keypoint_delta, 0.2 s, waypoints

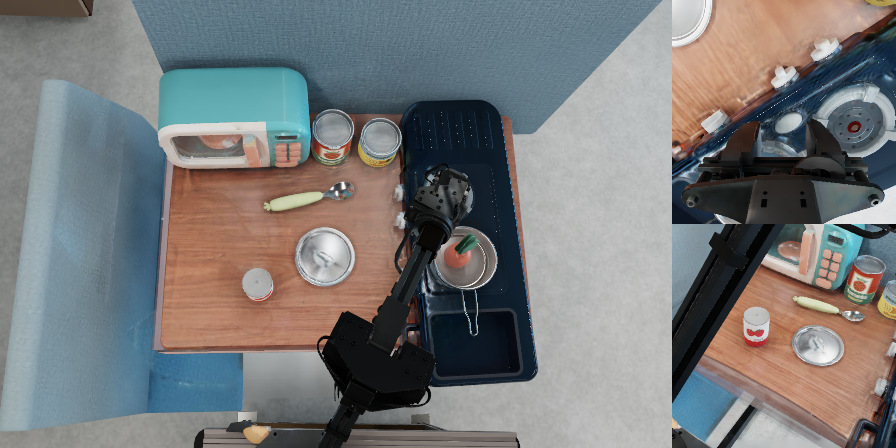R 195 829 231, 5 100 -2, 51 -1 86, 36. Camera 911, 6 96 26, 100 -6 0

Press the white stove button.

R506503506494499497496502496
